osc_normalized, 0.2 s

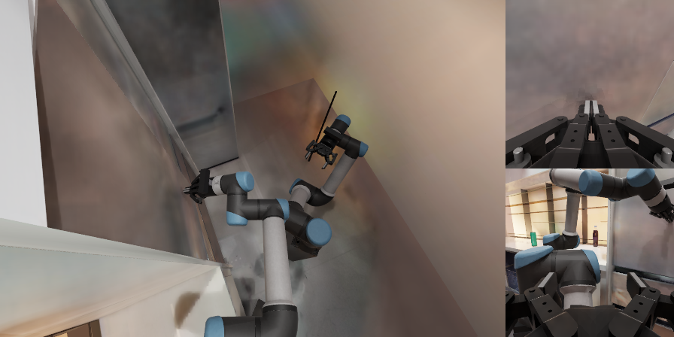R 130 -540 493, 19 98 0, 98 -19 -1, 83. L 574 -152 570, 80 34 -50, 39 -92 0, 1. Camera 200 10 1546, 16 -35 -92, -91 -42 0

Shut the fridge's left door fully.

[0.000, 0.000, 0.000, 0.000, 0.000, 0.000, -0.96, 0.012, 0.010, -0.001, -0.001, 0.000, 0.004, 1.00]
